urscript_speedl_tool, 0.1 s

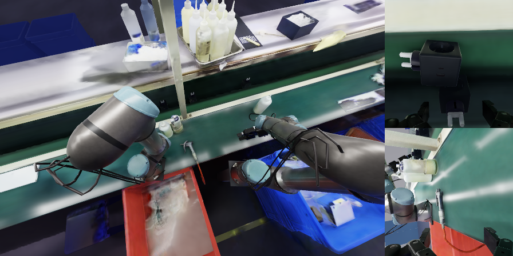R 289 767 272, -89 42 -17, 42 91 2, 80. L -487 785 475, -16 84 52, -95 0 -30, 80. Camera 873, -2 91 41, 100 2 0

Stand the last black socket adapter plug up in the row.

speedl(in_tool([0.005, -0.001, 0.000, -0.01, 0.00, -0.03]), a=5) # right
rq_move(22) # right
speedl(in_tool([0.000, 0.000, 0.000, 0.00, 0.00, 0.00]), a=5) # left
rq_move(21) # left
